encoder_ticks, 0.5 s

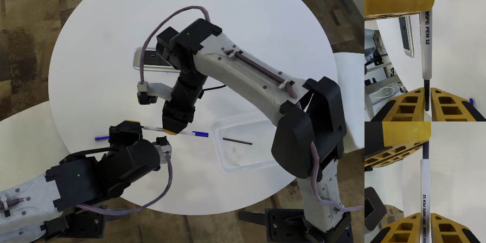R joints 44 130 113 -84 -39 -38, 218 44 119, -54 35 -76, 79 -8 -60, 8. L joints -63 66 33 -23 -40 47, 216 128 119, 77 -8 -63, -63 8 -78, 4. Camera 40 9 710, 31 1 -95, 2 -100 0
2545,3524,3337,1087,1606,1614,8,1332,2796,2419,1783,1593,2579,4

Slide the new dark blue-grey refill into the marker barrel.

2543,3524,3337,1088,1605,1614,0,1307,2830,2438,1778,1561,2540,0
